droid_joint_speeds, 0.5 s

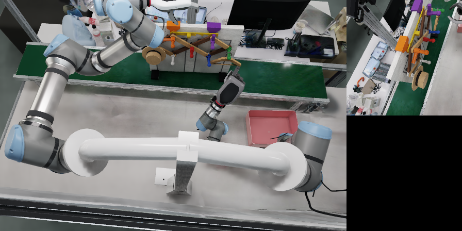R joints 24 -54 86 -45 -35 -242, 616 -265 443, 100 4 1, 2 -53 85, 33, tips -35 105 201, -34 154 202, -24 122 123, -46 121 109, -64 115 91. L joints -87 -180 -92 45 137 -265, 608 29 825, -3 -41 -91, 43 -83 36, 82, tips 36 82 204, 31 179 204, 26 121 119, 47 120 105, 66 113 87. Camera -203 24 1623, 40 3 -92, 8 -100 0

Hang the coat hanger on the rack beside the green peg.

[-0.10, -0.07, 0.12, -0.02, -0.10, -0.03, 0.58, 0.000, 0.000, 0.000, 0.000, 0.000, 0.000, 0.000, 0.000, 0.000, 0.000, 0.000, 0.000, 0.000, 0.000, 0.000, 0.00, 0.00, 0.00, 0.00, 0.00, 0.00, 0.10, 0.000, 0.000, 0.000, 0.000, 0.000, 0.000, 0.000, 0.000, 0.000, 0.000, 0.000, 0.000, 0.000, 0.000, 0.000]
